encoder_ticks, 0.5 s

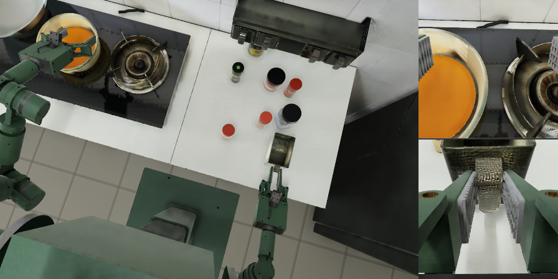R joints 60 -83 50 100 -72 -43 -103, 386 -307 90, 83 -1 -56, -1 -100 0, 21. L joints -93 -86 111 -129 12 84 -20, 619 416 258, 76 -1 -65, 1 -100 3, 85. Torso joints 344. Base. Camera 275 -100 1135, 15 4 -99, 27 -96 0
2735,1105,2617,3185,1230,1563,879,21,991,1064,3310,579,2186,3002,1822,85,344,0,0,2048

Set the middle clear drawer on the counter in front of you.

2750,1105,2623,3130,1197,1582,938,39,991,1064,3310,579,2186,3002,1822,85,344,0,0,2048
